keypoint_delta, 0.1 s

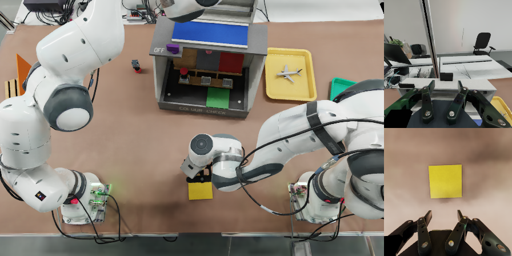R 24 986 179, 0 100 0, -100 0 -5, 70. L 82 510 756, 13 48 87, 99 -3 -13, 65. Camera 1042, -1 94 35, 100 1 0

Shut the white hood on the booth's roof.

R500500500501500500501500499 L500501507502502501492499501
